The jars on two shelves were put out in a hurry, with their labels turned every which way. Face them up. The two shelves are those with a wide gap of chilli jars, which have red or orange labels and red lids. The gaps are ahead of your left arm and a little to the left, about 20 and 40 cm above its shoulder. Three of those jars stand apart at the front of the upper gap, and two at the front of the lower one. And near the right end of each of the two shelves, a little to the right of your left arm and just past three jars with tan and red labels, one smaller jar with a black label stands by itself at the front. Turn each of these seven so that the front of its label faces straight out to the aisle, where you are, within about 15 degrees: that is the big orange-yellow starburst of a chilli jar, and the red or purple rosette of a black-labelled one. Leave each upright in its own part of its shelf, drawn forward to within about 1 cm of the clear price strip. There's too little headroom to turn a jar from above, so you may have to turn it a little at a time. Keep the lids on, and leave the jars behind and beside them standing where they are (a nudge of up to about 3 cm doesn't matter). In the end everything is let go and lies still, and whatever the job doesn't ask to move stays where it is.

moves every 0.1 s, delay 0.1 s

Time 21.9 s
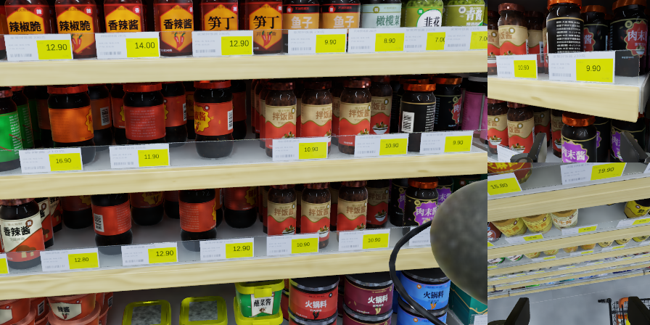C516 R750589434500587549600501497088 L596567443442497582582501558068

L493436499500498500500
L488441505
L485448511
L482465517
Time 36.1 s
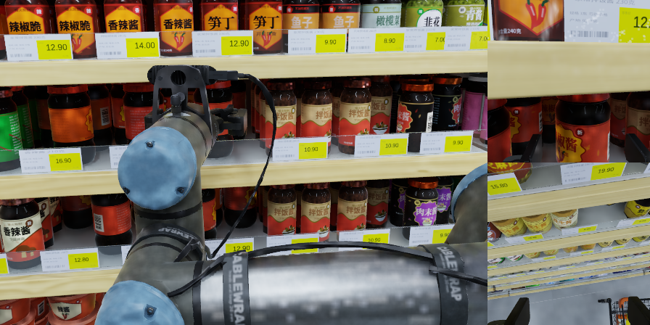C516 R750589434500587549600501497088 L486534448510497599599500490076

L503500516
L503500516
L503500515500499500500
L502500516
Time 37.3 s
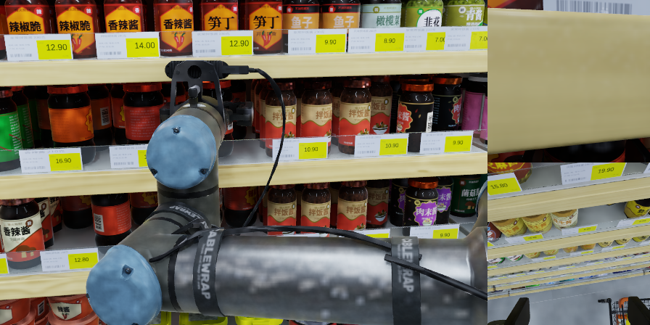C516 R750589434500587549600501497088 L488534463508498600600500492075

L499497499500492500487
L498498496500486500487
L498499495500484500487
L498501493500482500490
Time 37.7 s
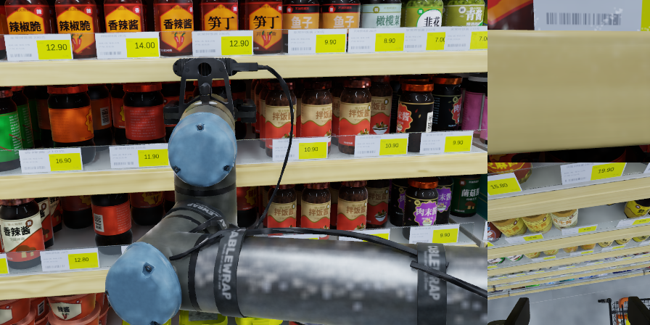C516 R750589434500587549600501497088 L487533462496498600600500504067

L499500493500482500490
L499501495500488500490
L499501495500488500490
L498501496500487499490
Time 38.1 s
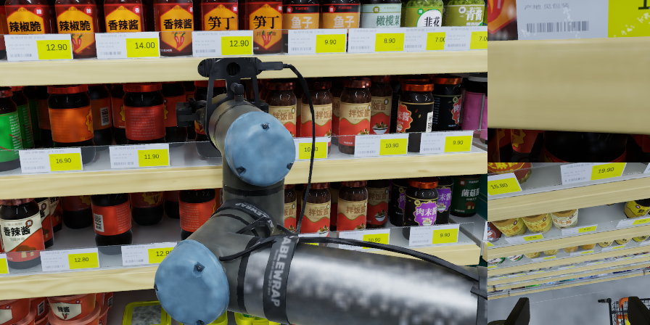C516 R750589434500587549600501497088 L487533459477498597597500523067

L500501496500488499490
L499502498500491500490
L499504499500492500490
L500503500500494500514
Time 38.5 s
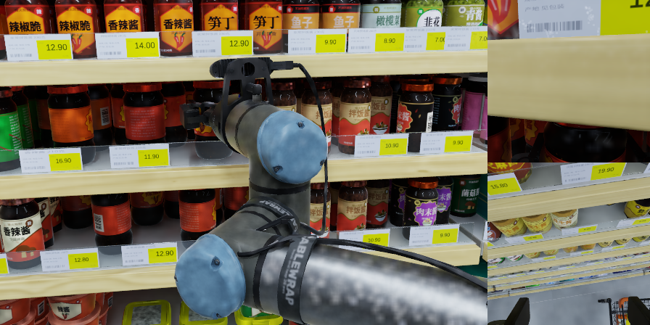C516 R750589434500587549600501497088 L486533458465498594594499535067

L500502500500496500509
L500501500500503500509
L501501500500507500500
L501501500500514500500
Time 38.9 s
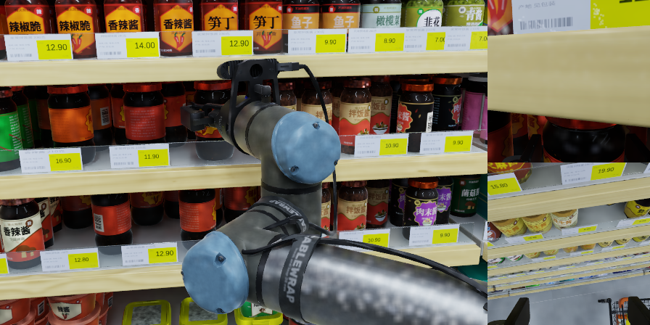C516 R750589434500587549600501497088 L486534458460498592592500540077

L503502501500517500500
L502501501500519500500
L502501501500519500500
L501500500500518500500
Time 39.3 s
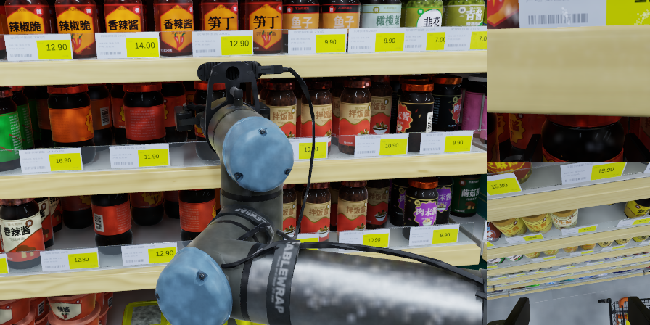C516 R750589434500587549600501497088 L487534459482497598598500518076

L501501500500518500500
L501500500500518500500
L501501500500519500500
L501500500500516500500
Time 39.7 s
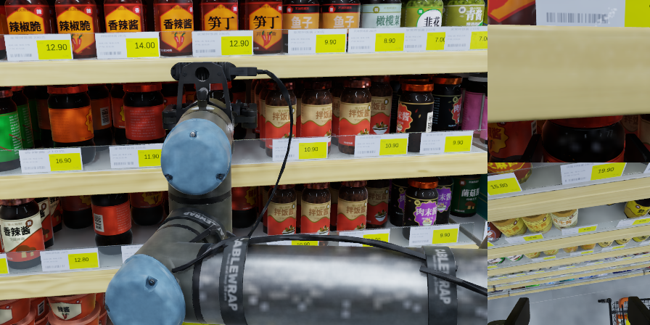C516 R750589434500587549600501497088 L488534459506497600600500494076

L501501500500512500500
L500500500500507500478
L499501500500503500478
L498498500500497499479
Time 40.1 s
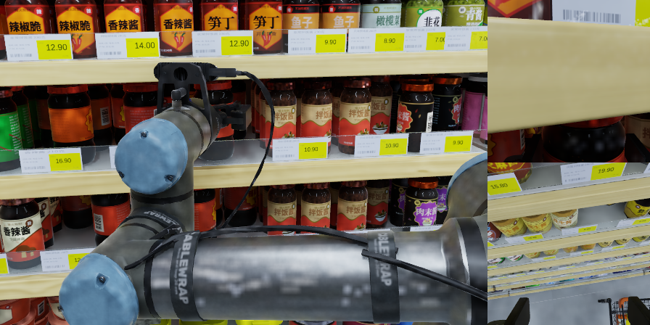C516 R750589434500587549600501497088 L489534459520497598598500480071

L498497500500492499487
L498497500500486500487
L498500500500483500486
L498501500500481500490
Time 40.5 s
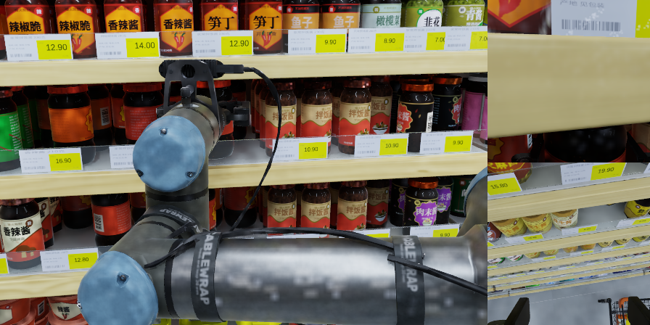C516 R750589434500587549600501497088 L488533458512497599599499488067

L498501500500482500490
L498500500500482500490
L498500500500482500490
L497501500500481500490
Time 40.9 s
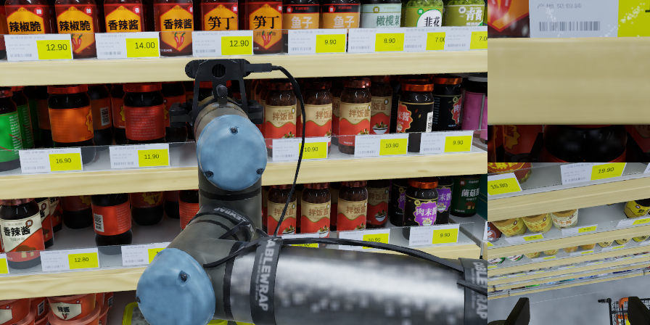C516 R750589434500587549600501497088 L487533458485497599599500515067

L498501500500481500490
L498502500500485500490
L499502500500490500490
L499504499500493500490
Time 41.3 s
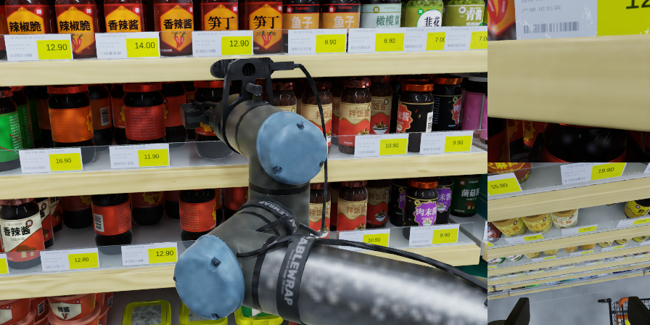C516 R750589434500587549600501497088 L486533458465497594594500535067

L500502500500496500490
L500502500500498500514
L500501500500499500509
L500501500500499500509
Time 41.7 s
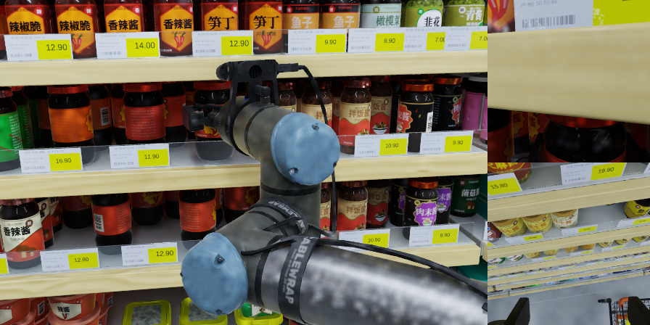C516 R750589434500587549600501497088 L486534458460497592592500540071

hold
hold
hold
hold
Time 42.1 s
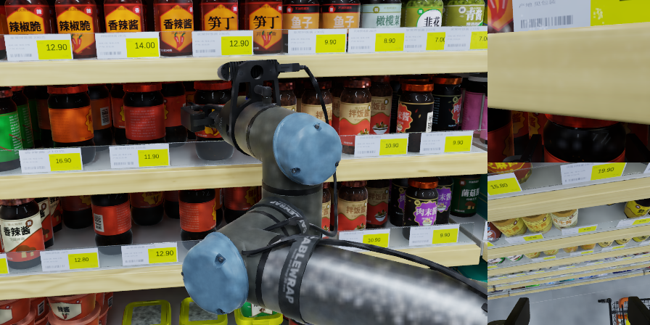C516 R750589434500587549600501497088 L486534458460497591591500540076

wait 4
L503500491
L507500482
L507499468
L505499461
L493499463
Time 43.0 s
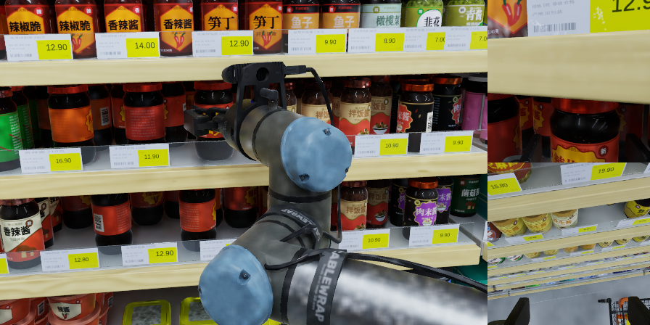C516 R750589434500587549600501497088 L488534453460497591591500540076

L484500470
L467500481
L456500486500499500500
L454499493
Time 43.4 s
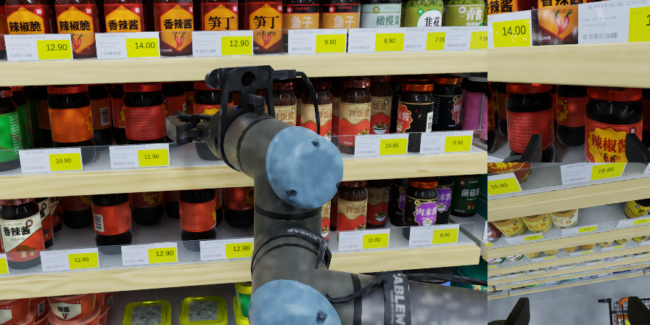C516 R750589434500587549600501497088 L481534441459497591591500541076

L459499494
L472499497
L479499497
L491498499
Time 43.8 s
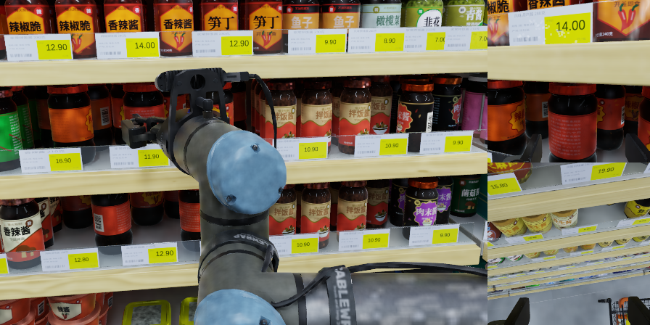C516 R750589434500587549600501497088 L467534438459497591591500541076

L496499499
hold
hold
L498499506
L496498511
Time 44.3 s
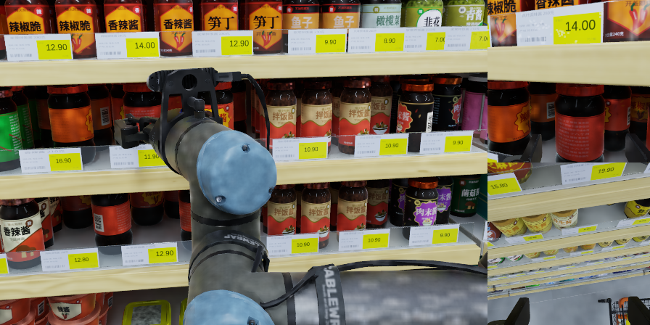C516 R750589434500587549600501497088 L466534438459497591591500541076

L494498516
L496498511
L496499512
L495499512
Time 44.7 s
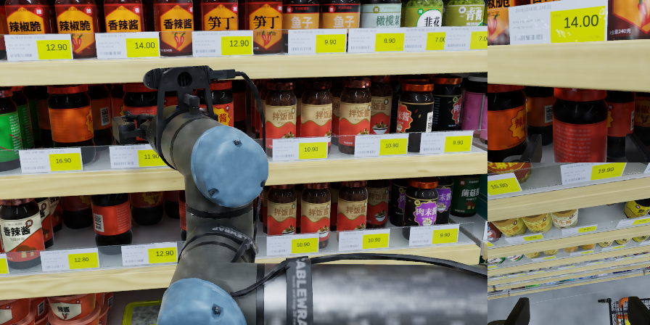C516 R750589434500587549600501497088 L464534442459497591591499541076

L494499515
L493499515
L494499515
L494499515
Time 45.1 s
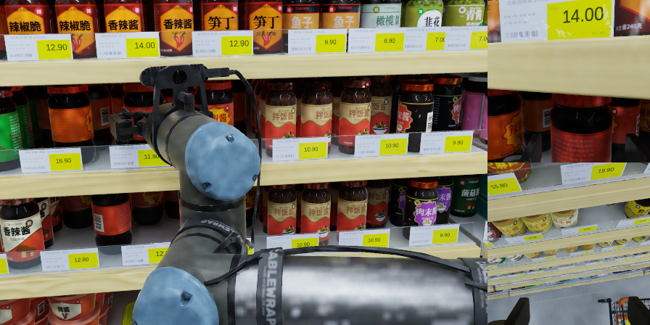C516 R750589434500587549600501497088 L461534447459497591591499541076

L494499515
L494499515
L494499514
L496499510
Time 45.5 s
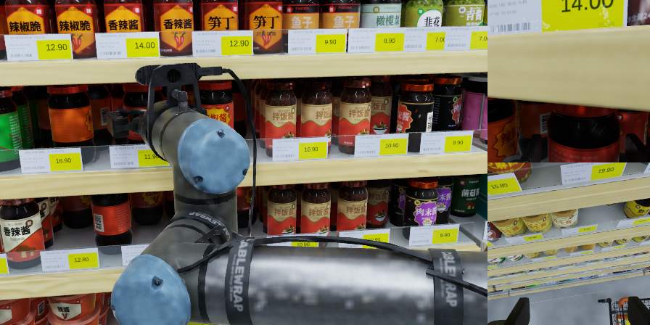C516 R750589434500587549600501497088 L459534453459497591591499541076

L497499507
L498499506
L498498504500499500477
L499498502500498500477
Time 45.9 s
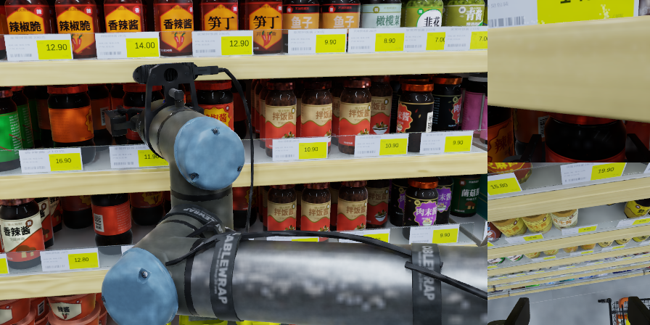C516 R750589434500587549600501497088 L458534456459497591591499541076

L500497500500503500478
L502495501500509501487
L504495500500516501487
L505497500500519501487
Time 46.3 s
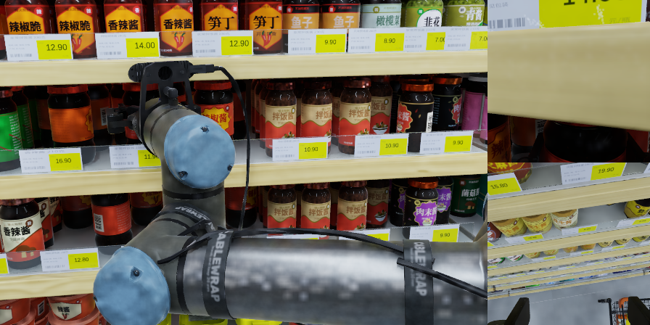C516 R750589434500587549600501497088 L458534456462498592592499538067

L505499498500520500490
L505499499500521500490
L505498498500521500490
L505499499500521501490
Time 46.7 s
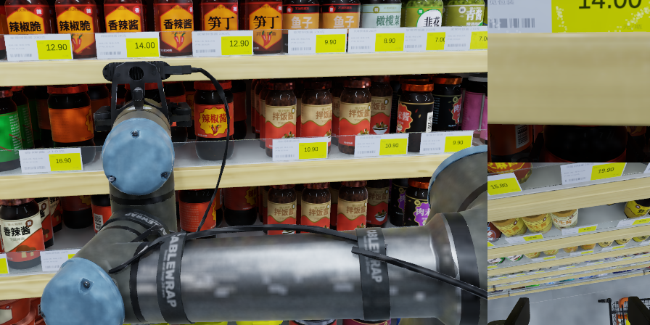C516 R750589434500587549600501497088 L460533456486498599599499514067

L505499498500520501490
L505499498500520500490
L505499498500521500490
L504499498500521500490
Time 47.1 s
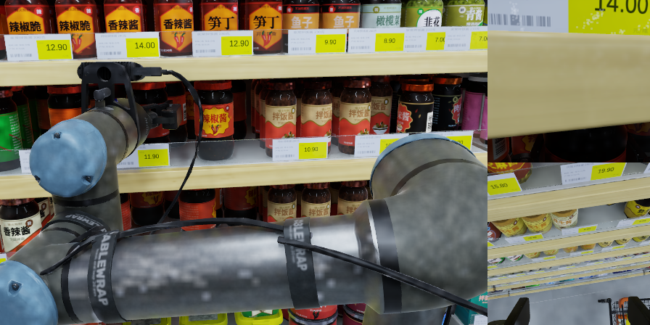C516 R750589434500587549600501497088 L461533456512498599599500488067

L503501499500518500490
L502502499500514500490
L502502500500508500514
L501501500500504501509
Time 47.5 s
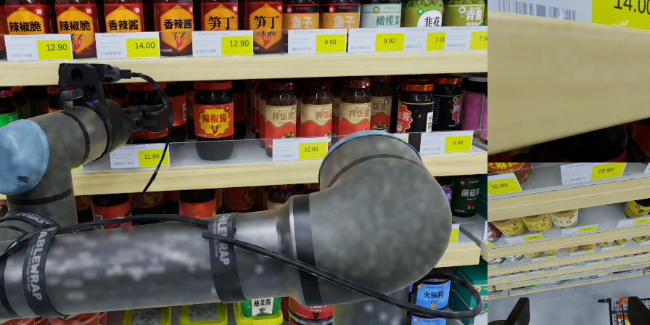C516 R750589434500587549600501497088 L462534455535497593593499465067

L500500500500496500509
L499500500500491500500
L498499500500483500500
L498499500500480501500
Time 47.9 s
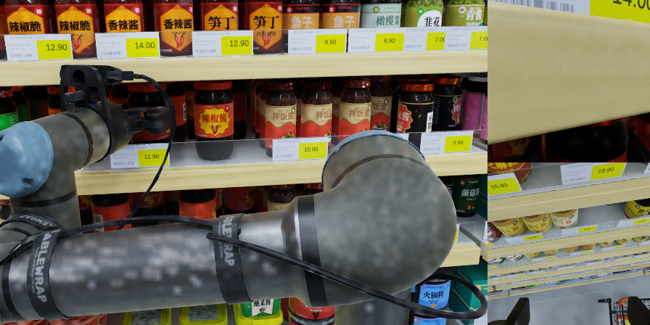C516 R750589434500587549600501497088 L462534455530497595595499470076

L497499500500477500500
L497499500500478500500
L497499500500478500500
L498500500500478501500
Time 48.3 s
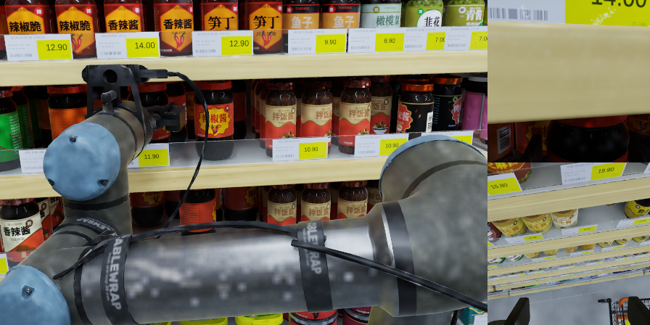C516 R750589434500587549600501497088 L461534455507497600600499493076

L498500500500478500500
L498499499500478500500
L498499499500481500500
L499499499500485500500
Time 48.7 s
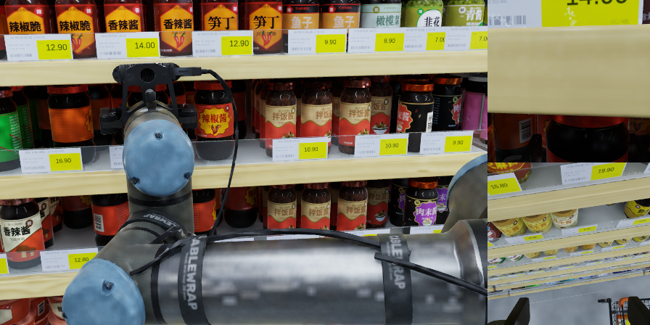C516 R750589434500587549600501497088 L460534455476498597597500524076

L500500500500492500478
L500500500500496500478
L501498500500504500479
L502496500500509500487
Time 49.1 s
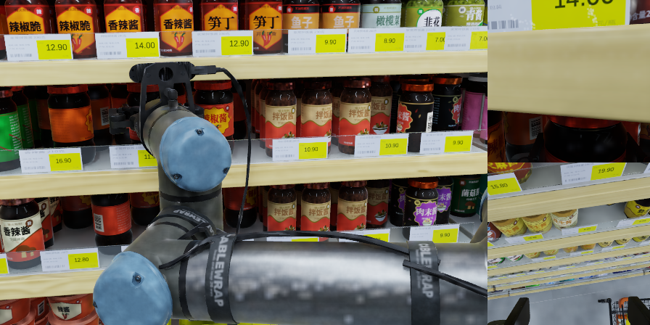C516 R750589434500587549600501497088 L460534455466498594594500534067

L503496500500517500487
L503498500500520500486
L502499500500522500490
L503499500500522500490
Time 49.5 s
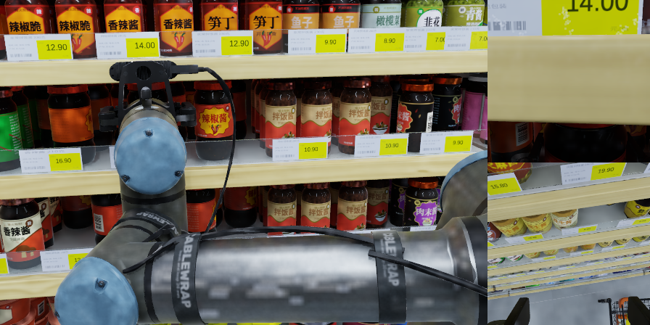C516 R750589434500587549600501497088 L461533455486498599599499514067

L503499500500522501490
L503499499501522501490
L503499499501522501490
L503499498500522500490
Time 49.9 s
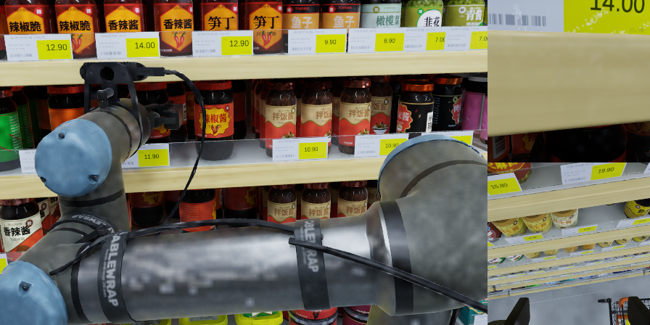C516 R750589434500587549600501497088 L462533456514497599599500486067

L502500499500517500490
L502501499500512500490
L502502500500508500490
L501501500500506500490
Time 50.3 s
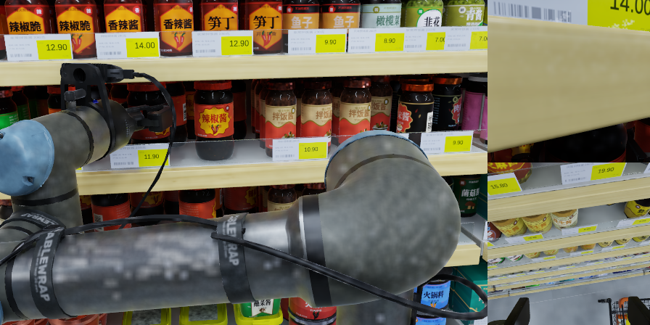C516 R750589434500587549600501497088 L463533455533497594594500467067

L501501500500503500514
L501500500500502500509
L500500500500501500509
hold
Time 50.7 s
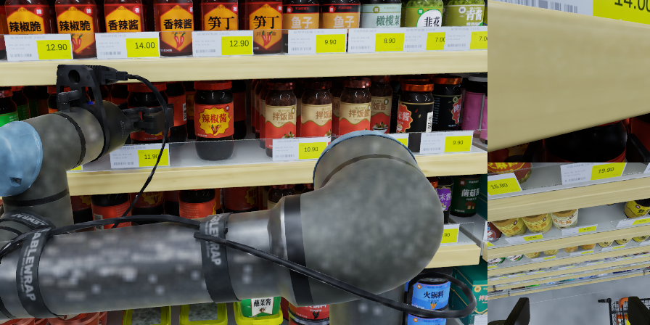C516 R750589434500587549600501497088 L463534455537497593593500463076

hold
hold
hold
L500500500500495500500
L500500500500490500500
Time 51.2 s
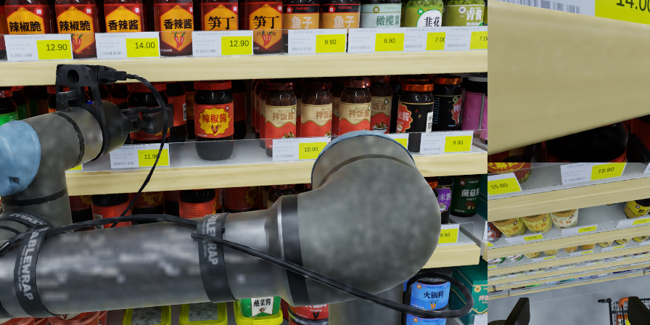C516 R750589434500587549600501497088 L463534455537497593593500463076

L498500500500483500500
L497499500500480500500
L496500500500478500500
L496500500500478500500
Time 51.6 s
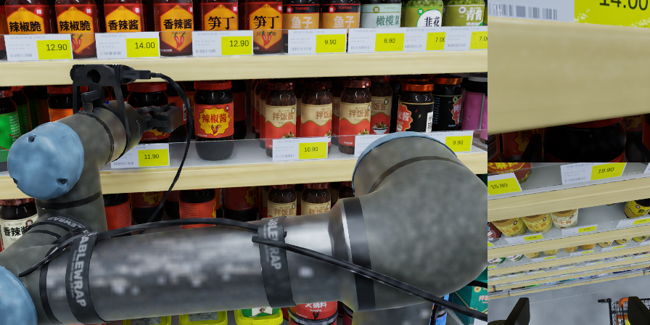C516 R750589434500587549600501497088 L462534455521497598598500479076

L496500500500478500500
L497500500500478500500
L498500500500478500500
L497500500500478500500
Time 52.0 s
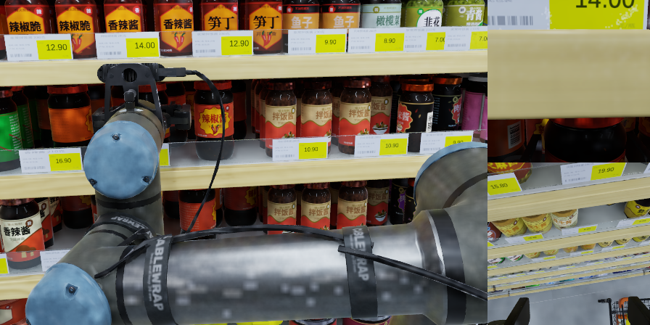C516 R750589434500587549600501497088 L461534455493498600600500507076

L497500500500481500500
L498501500500485500500
L499501500500492500477
L500501500500496500477
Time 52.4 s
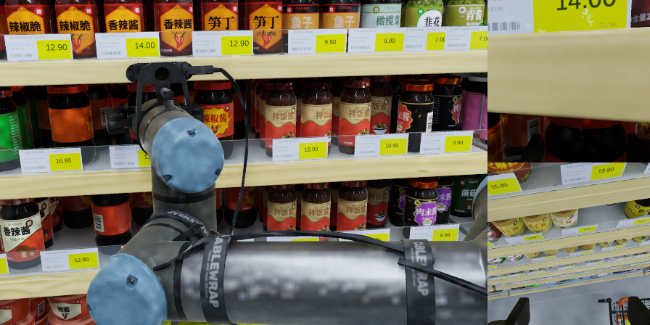C516 R750589434500587549600501497088 L460534455467497595595500533076

L500499500500504500478
L501497501500509500487
L502497501500517500487
L503498501500520500487
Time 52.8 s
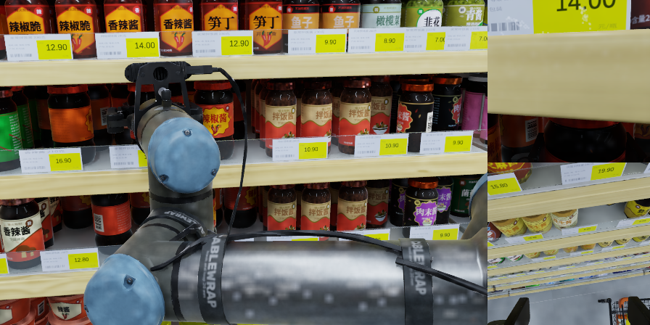C516 R750589434500587549600501497088 L460533455473497596596500527067

L502500500500522500490
L502500500500522500490
L502500499500522500490
L502500499500523500490
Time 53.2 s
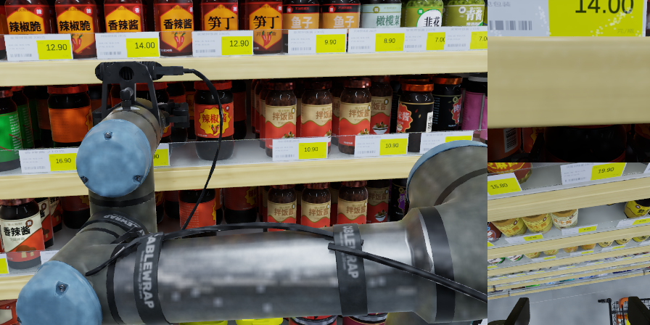C516 R750589434500587549600501497088 L462533455500497600600500500067

L502500499500522500490
L502500499500522500490
L502501499500517500490
L501502500500513500490
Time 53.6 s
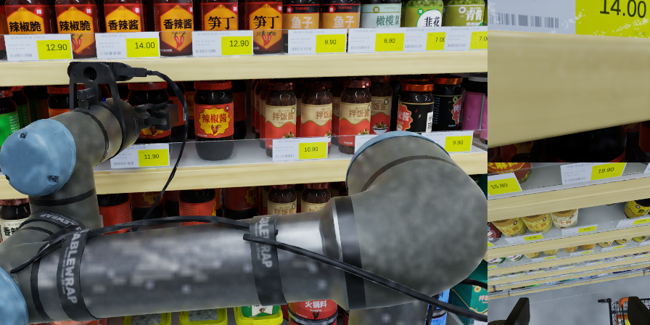C516 R750589434500587549600501497088 L462533455527497596596500473067

L501503500500509500490
L500501500500505500490
L500501500500503500514
L500501500500501500509
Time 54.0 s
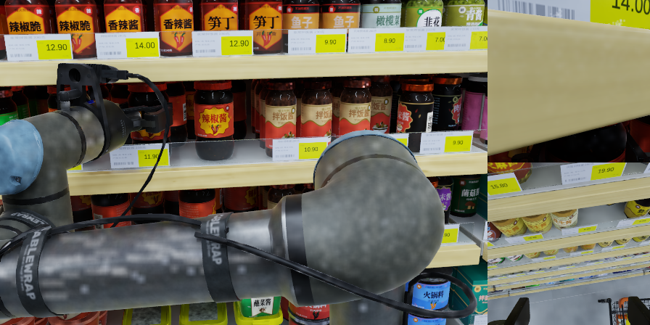C516 R750589434500587549600501497088 L463534455537497593593500463067

L500500500500501500509
L500500501
hold
hold
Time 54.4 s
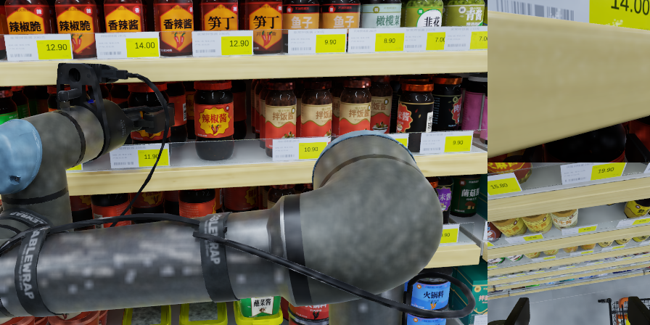C516 R750589434500587549600501497088 L463534455537497593593500463076

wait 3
L496500491
L491500481
L482500463500498500500
L477500452500495500500
L475500455500488500500
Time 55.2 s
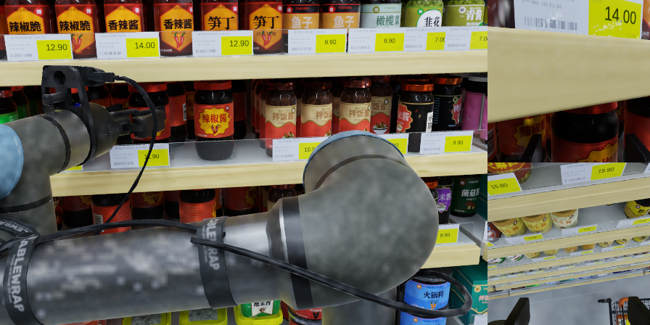C516 R750589434500587549600501497088 L459534447536497593593500464076

L478500465500483500500
L482500481500479500500
L485500488500479500500
L488500496500479500500
